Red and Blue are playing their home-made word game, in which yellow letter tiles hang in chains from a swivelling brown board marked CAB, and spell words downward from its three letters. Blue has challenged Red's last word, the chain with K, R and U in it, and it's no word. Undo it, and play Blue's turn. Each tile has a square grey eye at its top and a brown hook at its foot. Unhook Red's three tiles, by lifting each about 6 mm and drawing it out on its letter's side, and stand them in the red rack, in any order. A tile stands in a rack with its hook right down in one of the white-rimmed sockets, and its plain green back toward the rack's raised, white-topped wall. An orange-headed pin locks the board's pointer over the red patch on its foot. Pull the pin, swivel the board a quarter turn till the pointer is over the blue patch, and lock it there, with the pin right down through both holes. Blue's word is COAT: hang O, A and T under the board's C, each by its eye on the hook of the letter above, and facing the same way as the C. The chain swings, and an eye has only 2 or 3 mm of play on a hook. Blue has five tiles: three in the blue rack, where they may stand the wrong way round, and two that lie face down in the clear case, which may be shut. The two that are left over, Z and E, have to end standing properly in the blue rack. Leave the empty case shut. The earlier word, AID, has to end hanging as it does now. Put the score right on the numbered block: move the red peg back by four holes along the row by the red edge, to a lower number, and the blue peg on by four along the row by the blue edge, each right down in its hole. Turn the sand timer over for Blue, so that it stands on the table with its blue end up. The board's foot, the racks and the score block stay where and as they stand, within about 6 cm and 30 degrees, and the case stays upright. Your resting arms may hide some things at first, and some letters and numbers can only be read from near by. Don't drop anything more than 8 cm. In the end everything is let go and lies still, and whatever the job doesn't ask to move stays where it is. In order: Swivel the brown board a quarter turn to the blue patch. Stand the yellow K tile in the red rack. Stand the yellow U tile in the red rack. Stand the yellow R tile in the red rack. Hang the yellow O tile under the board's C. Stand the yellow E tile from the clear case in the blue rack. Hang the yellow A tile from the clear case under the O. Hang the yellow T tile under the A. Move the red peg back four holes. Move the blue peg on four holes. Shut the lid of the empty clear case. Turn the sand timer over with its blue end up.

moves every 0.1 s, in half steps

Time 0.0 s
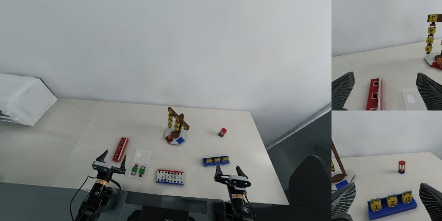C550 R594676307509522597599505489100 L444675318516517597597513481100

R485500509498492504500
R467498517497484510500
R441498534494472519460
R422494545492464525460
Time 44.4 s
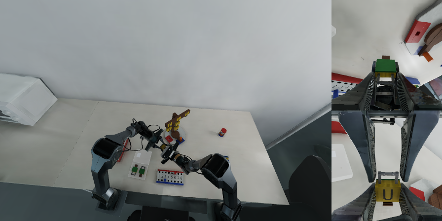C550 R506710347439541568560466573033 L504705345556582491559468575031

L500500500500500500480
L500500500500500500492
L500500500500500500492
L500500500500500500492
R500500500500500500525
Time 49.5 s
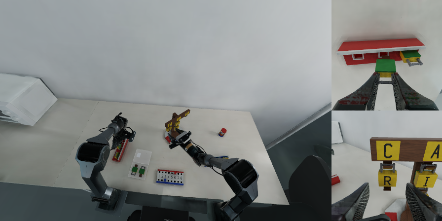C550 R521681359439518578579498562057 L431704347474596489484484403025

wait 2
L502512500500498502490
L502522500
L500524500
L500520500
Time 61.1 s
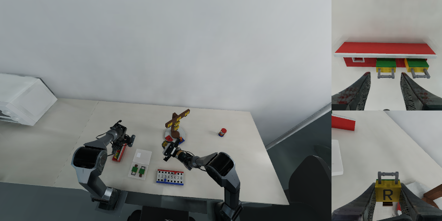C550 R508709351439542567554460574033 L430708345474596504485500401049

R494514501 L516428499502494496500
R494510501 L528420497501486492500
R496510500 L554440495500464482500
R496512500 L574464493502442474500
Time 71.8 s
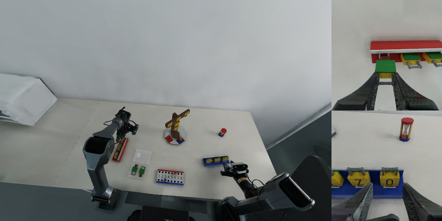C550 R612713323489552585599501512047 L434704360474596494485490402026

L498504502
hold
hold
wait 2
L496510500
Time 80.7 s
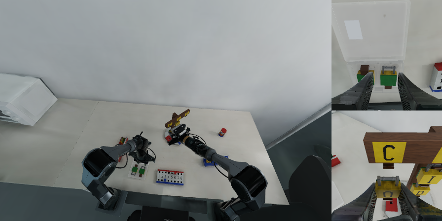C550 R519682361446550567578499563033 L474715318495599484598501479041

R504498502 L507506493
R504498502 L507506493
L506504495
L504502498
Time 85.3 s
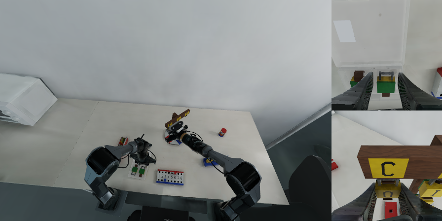C550 R516681365446549568578499563033 L475720317496599485598501479041

L495522488
L495524488
L497524488
L497524488
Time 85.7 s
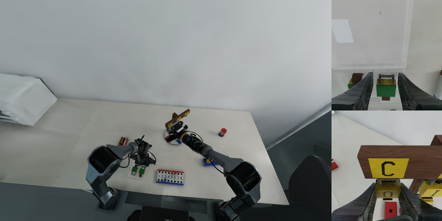C550 R516681365446549568578499563033 L475722316496599485598501480041

L495522488
L495522488
L495522486
L495522488
L495522488
L495522488
L495522488
L495522488
L495522486
L495522488
L495522488
L495522488
L495522488
R496500504 L495512490
R495500507 L495504490496500500500
R495506507 L495498492
R495512507 L495490494
R496512504 L496478496
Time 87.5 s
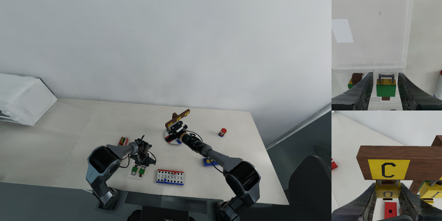C550 R516682366446550568578498563033 L475722316496599485598501479041

R496508504 L498466498
R496502502 L500462500
R496502502 L502464500
R496502502500500502525 L500476498
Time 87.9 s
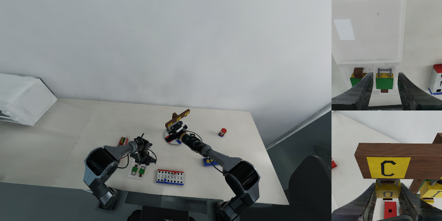C550 R516683366446550568578498563037 L476717317496599484598500479041

R496502502500500502525 L498484496
R496502502500500502517 L496490496
L496492498
L496492498
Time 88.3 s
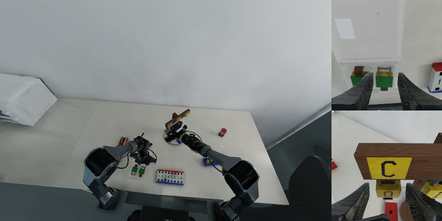C550 R515683366446549568578499563057 L476716316496599483598500479041

L496492498
L496494498
R513486487 L498496498
R526472476
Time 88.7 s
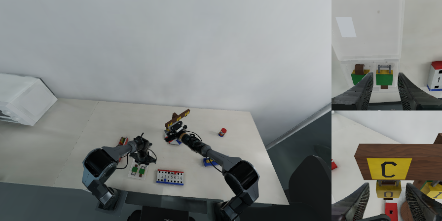C550 R515682365445549568578499563057 L476716316496599483598500479041

R540462458
R551460445500502500500
R582462434500510504500
R608464426503518508500
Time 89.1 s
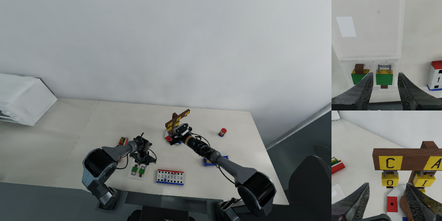C550 R523674356444546569578500562057 L476716316496599483598500479041

R629466422511522507500
R638466425519524506500
R634466429524524504500
R628466432526524504500
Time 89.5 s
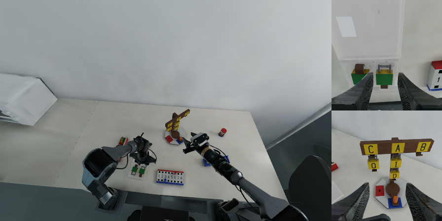C550 R544667344452536580585498552057 L476716316496599483598500480041

R607472440521522508500
R592478447515522513500
R563486462509516511500
R544494472505512510500
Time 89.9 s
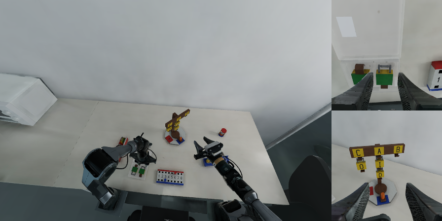C550 R558662336460526588591499542057 L476715316496599483598500479041

R524500482503506506500
R513504489
R507506493
R506506495
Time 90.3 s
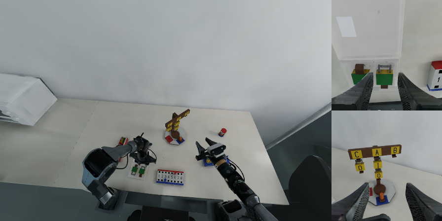C550 R559662335461524589591500540057 L476715316496599483598500479041

R506506495
R506508495
R504506496
R502504498
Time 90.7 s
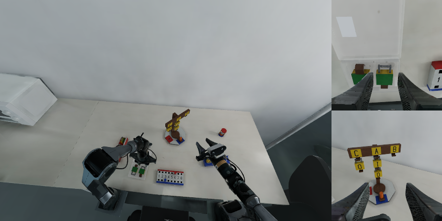C550 R560663334461524589592500540057 L476715316496599483598500479041

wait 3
L494514501
L490524501
L492528499
L496530496
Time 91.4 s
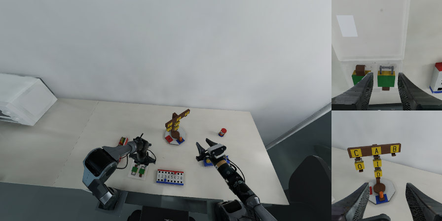C550 R560663334461524589592500540057 L475717316496599484598500480041

L498528496
L500528496
L500528496
L500528496
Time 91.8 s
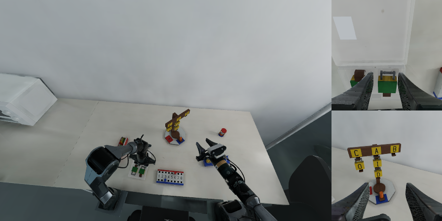C550 R560663334461524589592500540057 L474721316496599484598501480041

L499528494
L499530494
L501522494
L503516494
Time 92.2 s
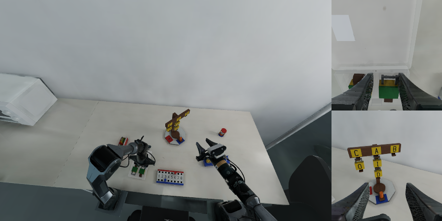C550 R560663334461524589592500540057 L474723316495599484598501480041

L504510496
L504510496
L504510496
L503510494
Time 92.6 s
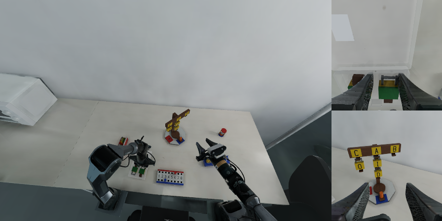C550 R560663334461524589592500540057 L474724315496599484598501480041

L504506496
L502504496
hold
hold
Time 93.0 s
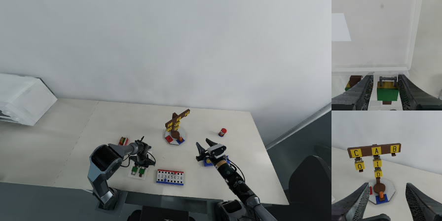C550 R560663334461524589592500540057 L474725315496599484598500480041

hold
hold
L500500500500500500476
L500500500500500500476
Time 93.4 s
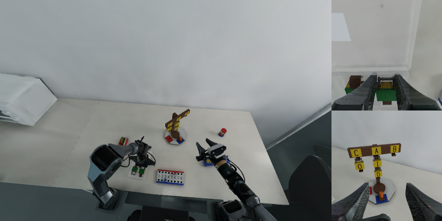C550 R560663334461524589592500540057 L474725315496599484598500480028

L500500500500500500488
L500500500500500500492
L500500500500500500492
L500500500500500500492
R483506494504492496500 L500490502
R467512487505482491500 L498482502
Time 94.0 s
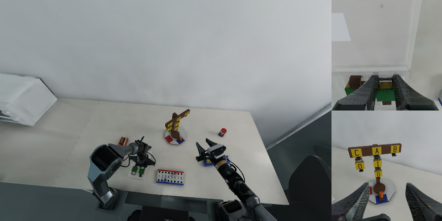C550 R559663334460524589591499541057 L474725315496599483598500480026

R433530466509458485500 L498464502
R403548449508438479500 L498446504
R385562426506422477500 L513430505510504499490
R386570416502416478500 L526420502518510500490
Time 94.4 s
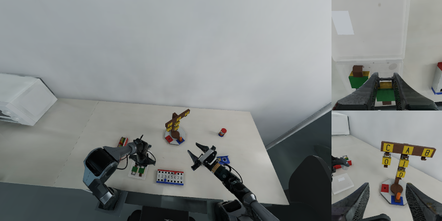C550 R544668326435524572571486569057 L476718314497599485598500478026

R398566413500416480500 L550428495538524496490
R408560414500414482500 L569440490552534493490
R421554423501416484500 L580452478561538482490
R427544432503416486500 L586460472564538472490
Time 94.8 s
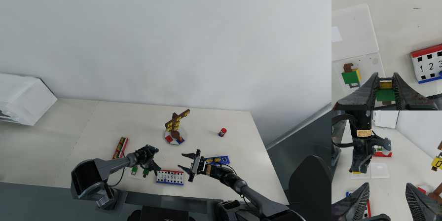C550 R529679312412532535530482594057 L486709310501599511591504459026

R435540446505426489500 L570462471560538458490
R440540455503436492500 L556460477556538451490
R449532471501458494500 L548460496547544445490
R458524484502476496500 L547460512543552446490
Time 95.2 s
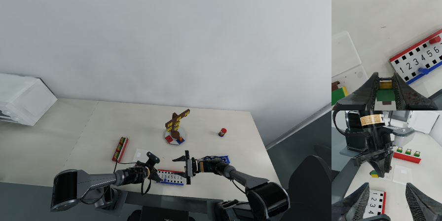C550 R519684305407535506499480598057 L493706307529589536580498440026

R473516494502490498500 L556458515540564450490
R486510501 L563454508536570454490
R495506507 L564446498536574456490
R497504508 L561440490540576456490
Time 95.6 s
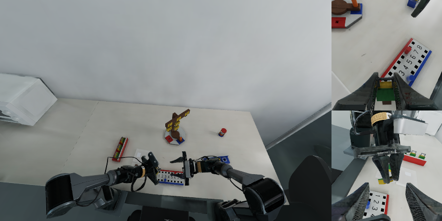C550 R517685304406535503495479598057 L501701308562571532550495414026

R497504508 L553430487546572456490
R497504508 L546426482546568454490
R499504506 L534432475544560460490
R500504504 L524434474541552462490
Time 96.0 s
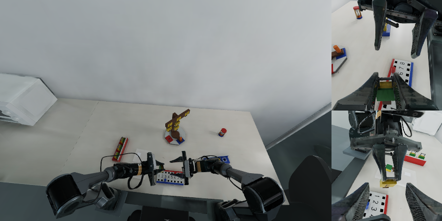C550 R517685305406535503495479598057 L508691306586547520517509402026

R500504504 L512446481529536471490
L507458485522524478490
L503476492511514487490
L502488496505508493490
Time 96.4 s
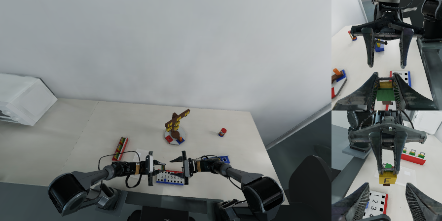C550 R517686305407536503495479598057 L509686305593536513506519402026

L502494498
L502494498
L502494500
L502494500
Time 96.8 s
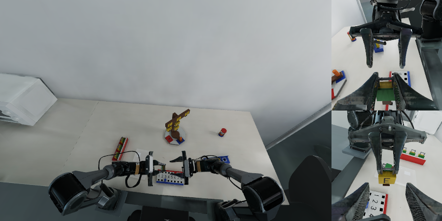C550 R517686305407536503495479598057 L509686304593536512505519402026

L502494500
L502496502
L500496502
L500496502
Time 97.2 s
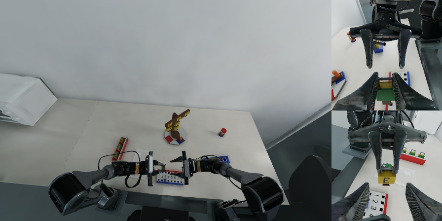C550 R517686305407536503495479598057 L509686304593535511505519402026

hold
hold
R486508501496498502500
R474516500492498505500
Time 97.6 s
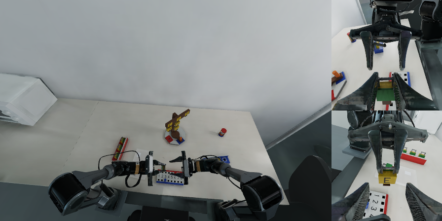C550 R516687305407536502495480598057 L509685304593535511505519402026

R468518501492498505500
R468512501493498507500
R472506501496498504500
R476502500
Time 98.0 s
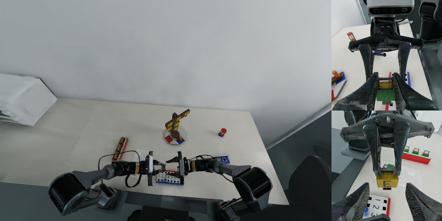C550 R511690306406535501495484599057 L509685304593535511505519402026

R478500498
R478502498
R478504500
R478506500
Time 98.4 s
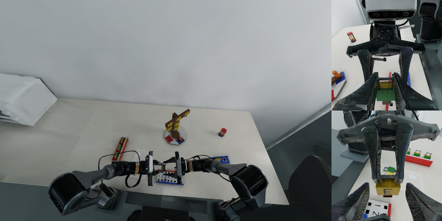C550 R507691305406534500494485599057 L509685304593535511505519402026

R484504501
R492502501
hold
hold
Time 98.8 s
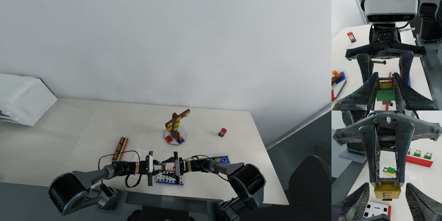C550 R506691305406534500495485599057 L509685304593535511505519402026

hold
R500500500502500500468
R500500500500500500467
R500500500500500500481
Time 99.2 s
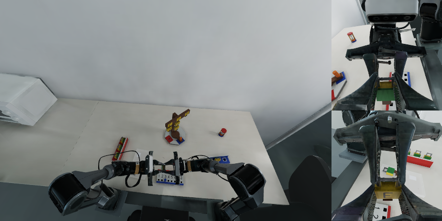C550 R506691305406534500494484599033 L509685304593535511505519402026

R500500500500500500492
R500500500500500500492
R500500500500500500492
L500502500500500500525
L500502500500500500525
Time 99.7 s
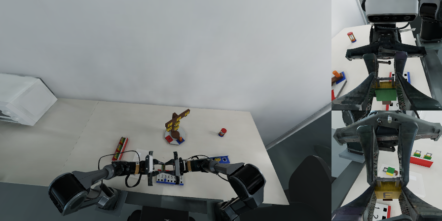C550 R506691305406534500494484599033 L509685304593535511505519402040

L500500500500500500517
hold
hold
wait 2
L494498499
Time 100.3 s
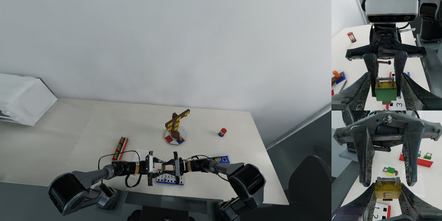C550 R506691305406534500494484599033 L509685304593535512505519402049

L488496499
L484494497
L479496494
R527500512496508500490 L469494491
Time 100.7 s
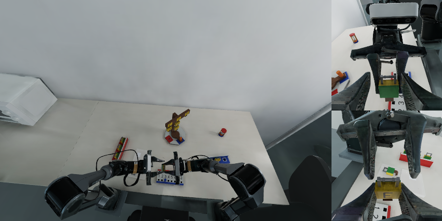C550 R506691306406534501495484599033 L507683305593534512506521402049

R553500525492516499490 L461492488
R600502537482530498490 L451494487492492501500
R632500538478540498490 L445498489488484501500
R655502528474550500490 L455526494474466506490
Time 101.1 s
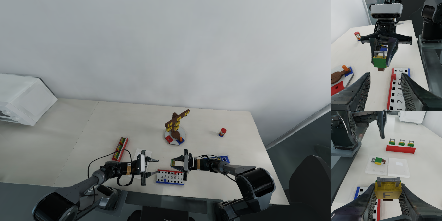C550 R523692314408537516514492599033 L499681304593534517512518402047

R662502519474554502490 L470550499465454511490
R662502509478560504490 L468576505457444518494
R659504503482564506490 L457586514454436520500
R657504503490568501490 L437592514454434524500
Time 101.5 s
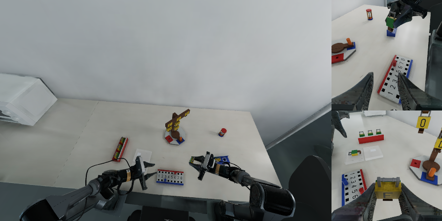C550 R551693318420539545550502587033 L495691303582547533537500407040

R655504508498572498490 L425596511454436528500
R656502514505570491490 L413592510455438534500
R657500522509568485490 L406586507457440536500
R655502526507564485490 L406574503457442538500
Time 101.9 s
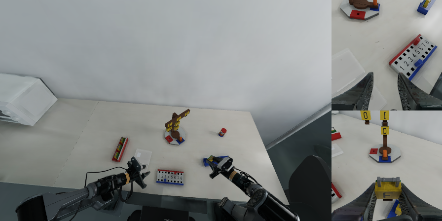C550 R579693323447541575581498558033 L482704305559568544567489427040

R657506528501562488490 L407564499457444538500
R658526536490562501490 L415548496457446538500
R658544540479564516490 L419536493457444538500
R622568535478554526490 L427526489457448536500
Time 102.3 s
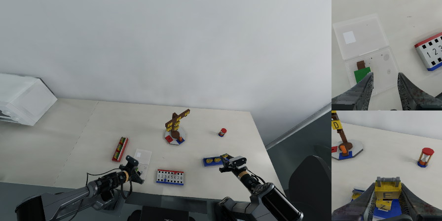C550 R603698328474545585596502529033 L469710305531586540587490453040

R587582526479542530490 L432522482457450534500
R545572514486526519490 L442524479459458530500
R523554506491514509490 L452526480464466527500
R510528501496506500490 L466528485474478519500
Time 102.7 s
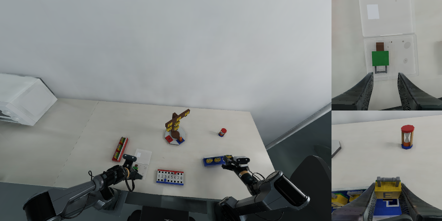C550 R612709331482550585598515512033 L462713303511596527597496475040

R502512500 L477528490483486514500
L487520493491492509500
R496502498 L493512495494496505500
R496502498 L496508496
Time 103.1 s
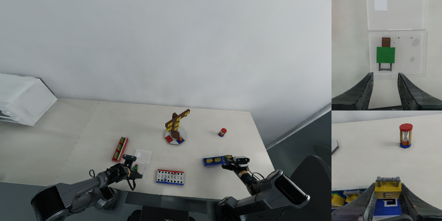C550 R612710331483550585598514512033 L460715303506597523598498480040

R496502498 L496506496
R496502498 L494506497
R498502498 L494506497
L496504496
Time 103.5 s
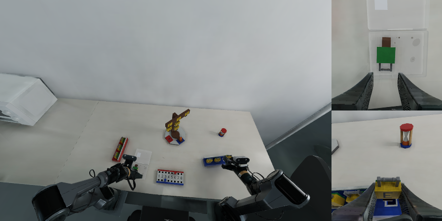C550 R612710331483550585598514512033 L460716303506597523598499480040

L496502496
L498502496
L498502498
L498502498
hold
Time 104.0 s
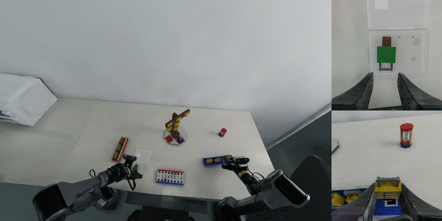C550 R612710331483551585598514512033 L460716303506597522598499480040

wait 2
R500510500
R500520502498498502490
R502522504
R505516506
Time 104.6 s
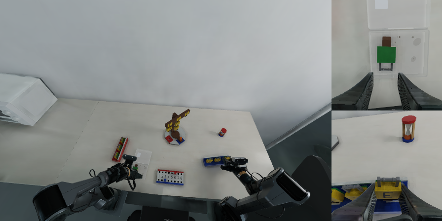C550 R611713330481552583598516513033 L460716303506597522598499480040

R509506507
R513502507
R514504505
R516504504
